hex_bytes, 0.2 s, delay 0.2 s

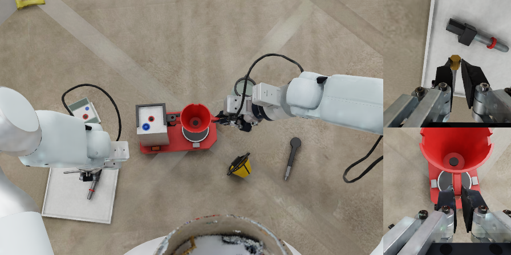R 62 1282 355, -65 76 2, 4 0 100, 8. L -283 1381 242, -22 98 0, 8 2 -100, 12. Camera 1435, 0 97 25, 100 0 0

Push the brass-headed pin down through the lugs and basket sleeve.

800800800800800800FFF8CF79567786F9C6775FFF
